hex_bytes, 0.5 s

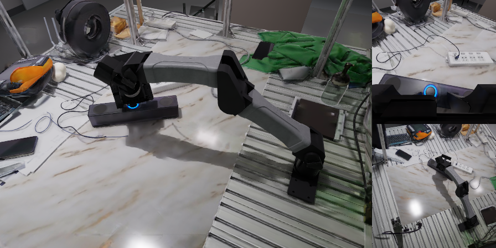R -188 569 637, -19 68 71, 95 -6 31, 69. Camera 645, -2 73 68, 100 2 0

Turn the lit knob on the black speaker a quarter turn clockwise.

79480A5708067FF7F40C8
